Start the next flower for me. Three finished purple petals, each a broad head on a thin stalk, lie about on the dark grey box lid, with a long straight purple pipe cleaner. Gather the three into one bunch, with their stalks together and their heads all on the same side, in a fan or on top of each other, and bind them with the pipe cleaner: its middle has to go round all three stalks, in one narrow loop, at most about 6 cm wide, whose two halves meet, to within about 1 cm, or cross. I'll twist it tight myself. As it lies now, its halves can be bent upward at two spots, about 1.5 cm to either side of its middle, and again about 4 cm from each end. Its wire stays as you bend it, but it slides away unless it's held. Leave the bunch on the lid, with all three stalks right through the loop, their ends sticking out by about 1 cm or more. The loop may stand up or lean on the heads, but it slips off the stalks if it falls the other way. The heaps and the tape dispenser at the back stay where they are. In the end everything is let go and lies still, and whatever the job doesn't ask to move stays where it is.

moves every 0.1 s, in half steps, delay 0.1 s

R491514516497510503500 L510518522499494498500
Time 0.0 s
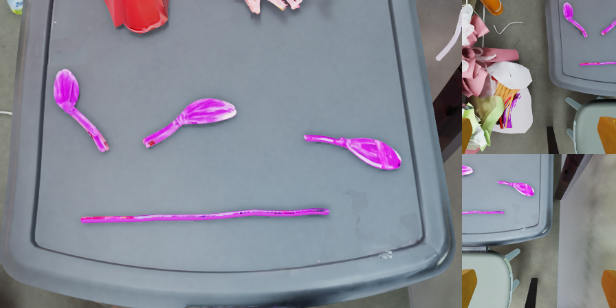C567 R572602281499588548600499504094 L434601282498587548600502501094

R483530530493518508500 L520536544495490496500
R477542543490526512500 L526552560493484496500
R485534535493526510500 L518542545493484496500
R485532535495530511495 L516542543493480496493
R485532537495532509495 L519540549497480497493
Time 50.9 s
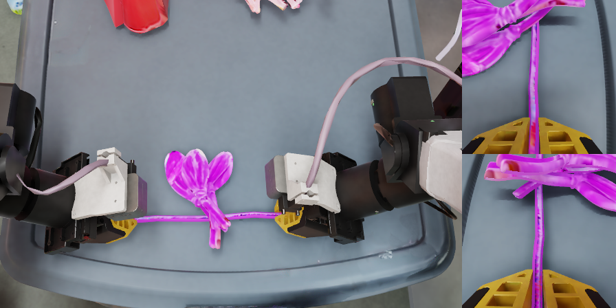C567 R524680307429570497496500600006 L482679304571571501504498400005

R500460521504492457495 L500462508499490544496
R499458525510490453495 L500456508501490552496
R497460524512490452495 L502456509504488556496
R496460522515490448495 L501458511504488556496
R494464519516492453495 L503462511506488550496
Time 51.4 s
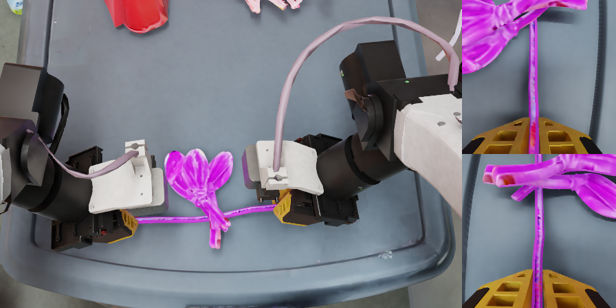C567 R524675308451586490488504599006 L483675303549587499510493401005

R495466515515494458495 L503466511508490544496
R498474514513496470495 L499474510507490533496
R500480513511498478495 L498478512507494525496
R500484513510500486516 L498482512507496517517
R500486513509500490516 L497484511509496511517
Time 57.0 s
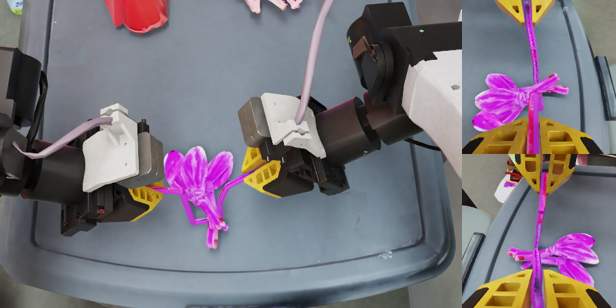C567 R513656310420558483480502598007 L492657306580560504508495400006

R483522501491498489500 L525508516491500508500
R483524501491498489500 L521510513494500507500
R485522502488498490500 L519508512489500507500
R485522502486498490500 L519508512488500507500
R486522504486498490500 L519506512488500507500
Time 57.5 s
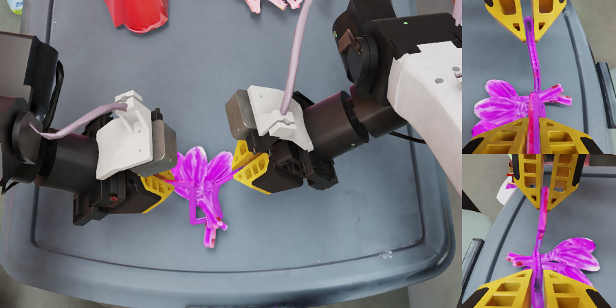C567 R510656311421558480480507598007 L494658308580560500508490401006

R489520501490498491500 L516506509492500506500
R494520500495498490500 L513506506496500507500
R496520499497498491500 L511504503498500506500
R497520497498498491500 L510504503498500508500
R497520497498498493500 L510504503498500508500
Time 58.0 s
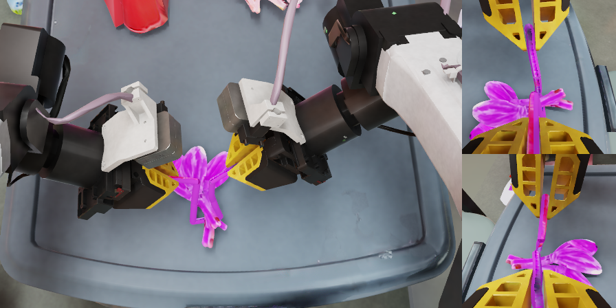C567 R509656311422559478480510597007 L495658309580560499508487401006

R497520495496498493500 L510504503498500506500
R499520496498498493500 L507504504
R501518496498498493500 L503504503
R503518497498500493500 L501504502
R503516497498500493500
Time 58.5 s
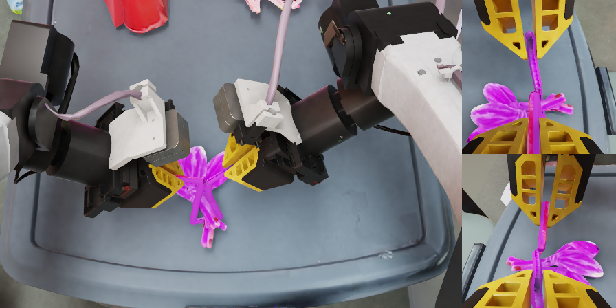C567 R508656311422559477480511597007 L497658309579561498508486401006

R505516497497500495500
R507514498 L498502501
R507514498
R507514498
R507514498
R507514498
R507514498
R507514498
R507514498
R507514498
R507514498499500496526 L498502501499500502527
R507514498499500496526 L498502499499500502527
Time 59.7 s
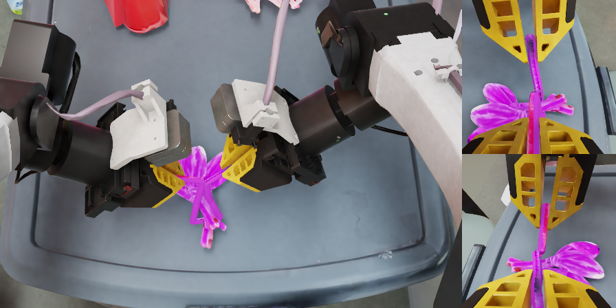C567 R508658311425561477480512597019 L496659309578563498508486401018

R503502497499500502513 L502494501501500498513
R494480498502502509500 L506482502504502493500
R492474500501502511500 L508480502504502493500
R492472500501502511500 L508482502504502493500
R520462504507504506500 L480472498506498495500
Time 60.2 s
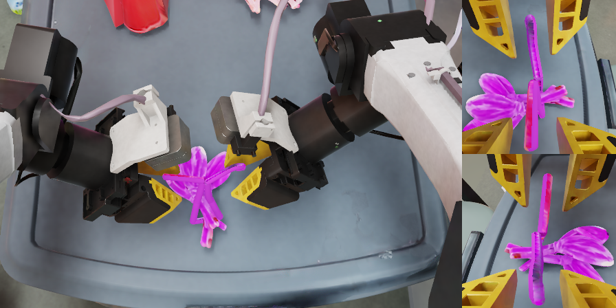C567 R509662311426563475480514597032 L496661308577564497509484402032

R548456508510506501500 L450462491508494500500
R562452510513508498500 L436458489511494505500
R579444509518508495500 L422450483514492508500
R579444503519506493500 L422456475516492511500
R572450497519506491500 L428468470513494512500
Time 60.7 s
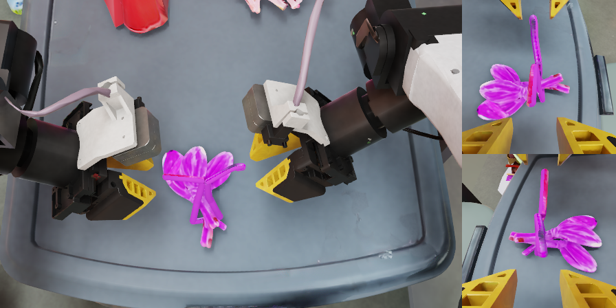C567 R519656312425563482486511598032 L486654307576565503514488402032

R551464497515502492500 L446480478511496512500
R542468492513502491500 L457486477509496511500
R536470490513502491500 L461490471507496511500
R537468488513502491500 L461486470505496510500
R536466492515502492500 L464484473505496510500
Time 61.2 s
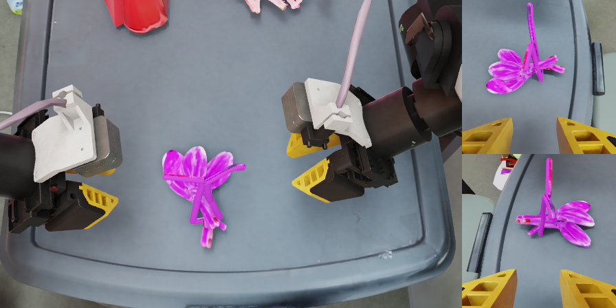C567 R527652310426566488490507599032 L478649304573568509518493402032

R531470495513502491500 L470488476505496510500
R529476494511502493500 L471494477503496509500
R527478493511502493500 L471496477502496507500
R527478493511502493500 L473496477502496507500
R526476495512502493500 L473494477504496507500
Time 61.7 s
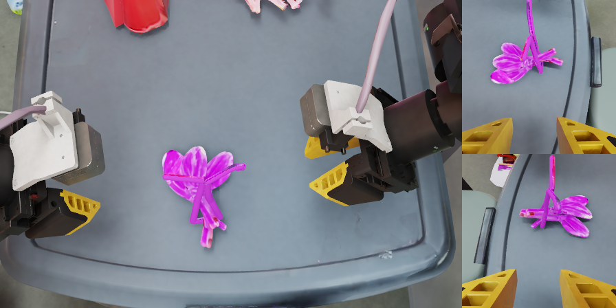C567 R530649309428568490492506600032 L475647302571570512520496402032

R523478499512500495500 L477496479502498507500
R518482501510500495500 L480498482502498507500
R515484500509498497500 L486502485
R513486500507498496500 L488502486
R512486502507498496500 L487502488
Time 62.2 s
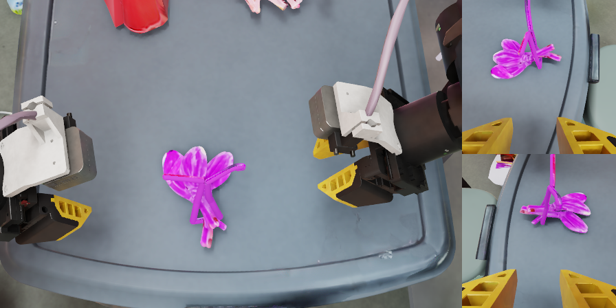C567 R531648308428569492493504600032 L474646301570571512521497402032

R512486502509500497500 L488502486
R511484503509500497500 L490502491
R506488500 L493502494
R502496501 L497502497
hold
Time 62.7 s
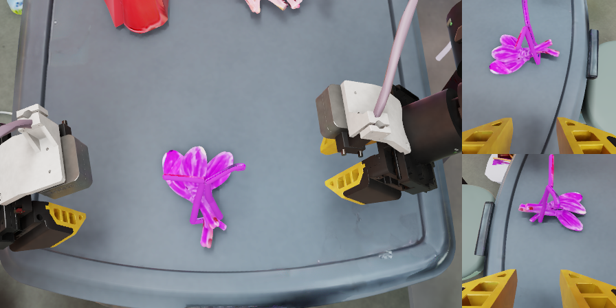C567 R533646308429570495492500600032 L472646299568572513521498402032

hold
hold
hold
hold
hold
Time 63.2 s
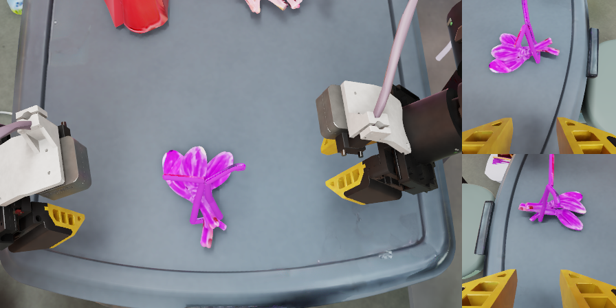C567 R533646308429570495492500600032 L472646299568572513521498402032

hold
hold
hold
hold
hold
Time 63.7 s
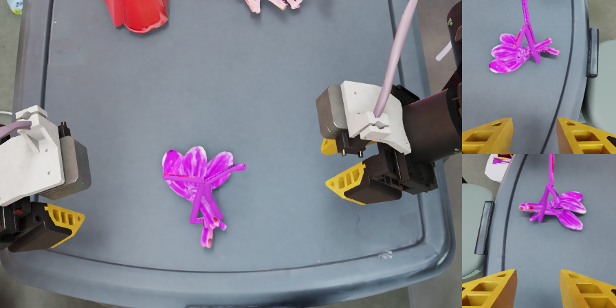C567 R533646308429570495492500600032 L472646299568572513521498402032

hold
hold
hold
hold
hold
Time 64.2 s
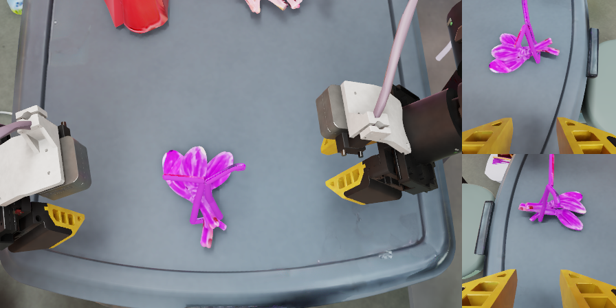C567 R533646308429570495492500600032 L472646299568572513521498402032

done
